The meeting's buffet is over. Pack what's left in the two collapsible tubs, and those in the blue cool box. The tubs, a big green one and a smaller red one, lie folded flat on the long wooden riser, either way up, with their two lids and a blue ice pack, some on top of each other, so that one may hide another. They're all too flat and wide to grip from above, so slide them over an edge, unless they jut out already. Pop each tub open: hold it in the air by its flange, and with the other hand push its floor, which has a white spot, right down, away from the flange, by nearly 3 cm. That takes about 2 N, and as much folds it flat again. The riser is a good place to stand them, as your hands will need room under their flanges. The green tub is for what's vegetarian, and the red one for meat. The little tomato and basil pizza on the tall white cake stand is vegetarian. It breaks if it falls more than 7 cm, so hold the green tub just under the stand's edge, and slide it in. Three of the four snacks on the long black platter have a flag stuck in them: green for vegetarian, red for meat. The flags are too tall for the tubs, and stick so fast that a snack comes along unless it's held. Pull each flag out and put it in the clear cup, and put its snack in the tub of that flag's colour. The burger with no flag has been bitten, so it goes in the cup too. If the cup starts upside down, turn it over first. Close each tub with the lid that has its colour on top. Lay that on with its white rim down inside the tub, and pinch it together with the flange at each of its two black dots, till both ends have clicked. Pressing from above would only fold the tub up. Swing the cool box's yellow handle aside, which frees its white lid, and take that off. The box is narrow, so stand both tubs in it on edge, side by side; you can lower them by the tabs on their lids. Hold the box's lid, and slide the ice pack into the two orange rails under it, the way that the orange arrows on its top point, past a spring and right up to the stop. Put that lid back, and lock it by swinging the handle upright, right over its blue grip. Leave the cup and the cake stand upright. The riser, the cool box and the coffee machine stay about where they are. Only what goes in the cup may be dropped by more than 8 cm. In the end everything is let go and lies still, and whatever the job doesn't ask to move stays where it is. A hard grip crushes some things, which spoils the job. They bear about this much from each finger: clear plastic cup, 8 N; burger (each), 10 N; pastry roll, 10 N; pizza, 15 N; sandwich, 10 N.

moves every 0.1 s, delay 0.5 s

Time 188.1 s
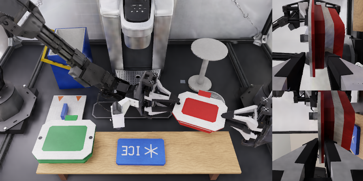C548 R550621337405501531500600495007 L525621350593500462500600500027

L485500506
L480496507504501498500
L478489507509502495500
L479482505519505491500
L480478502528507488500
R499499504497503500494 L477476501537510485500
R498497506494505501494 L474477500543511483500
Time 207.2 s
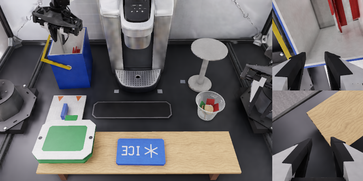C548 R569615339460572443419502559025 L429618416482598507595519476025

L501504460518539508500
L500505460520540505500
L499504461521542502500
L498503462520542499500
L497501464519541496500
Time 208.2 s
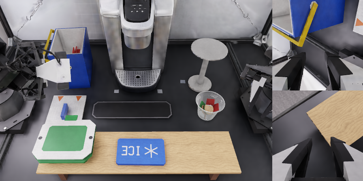C548 R569615339460572443419502559025 L427615377505563578501578437025

L492497463511539484500
L495499460511539482500
L502505456511536480500
L508512453510533478500
L512519458509528481500
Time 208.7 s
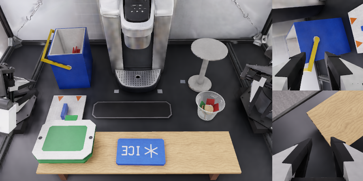C548 R569615339460572443419502559025 L425615361559542569478590463025

L513523463508524485500
L512529468508522490500
L511534472509520493500
L508528482507515496500
L505520489505511498500
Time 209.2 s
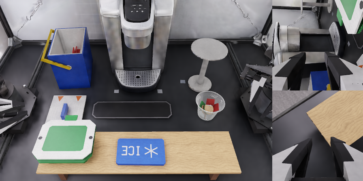C548 R569615339460572443419502559025 L424617344592517535487598487025

L503510496503506499500
L501503501501503499500
L501499503
L500498503
L500498503
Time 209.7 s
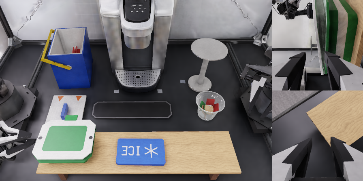C548 R569615339460572443419502559025 L429630329600501504499600501025

L500498503
L500498503
L500499502
hold
hold
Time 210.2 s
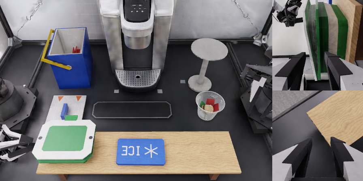C548 R569615339460572443419502559025 L430632328600501500499600503025

hold
hold
L504500502499500500505
L508500503498500501505
L511500504
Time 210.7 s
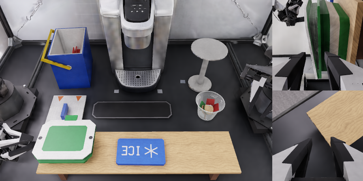C548 R569615339460572443419502559025 L430632329600500500500600503025

L511500505
L510500503
L509500501
L506500500
L503500500
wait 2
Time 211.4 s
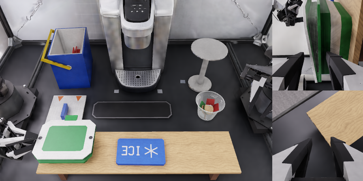C548 R569615339460572443419502559025 L433632330600500500500600502030

hold
hold
hold
hold
hold
R496499501497502499518 L501497500499500500470
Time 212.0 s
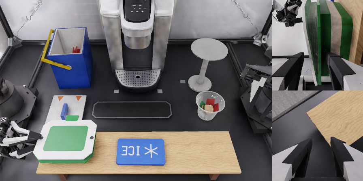C548 R569615339460572443419502559025 L435632330600501499499600502030

R491500502495504498518 L502496501500500500470
R479499504488509496511 L503494500500500500483
R472501505483512493500 L503494500501500500494
R458501508475517490500 L502496500501501500494
R450500509469520488500 L500498499501501500494
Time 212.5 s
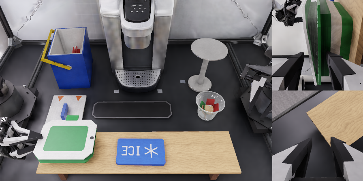C548 R569615339460572443419503559029 L435632330600501500499600501023

R439499511462525486500
R433497512458527486500
R428494513456528487500 L499491499
R426492514456528487500 L498483499
R425491514457528488500 L506475500501495500494
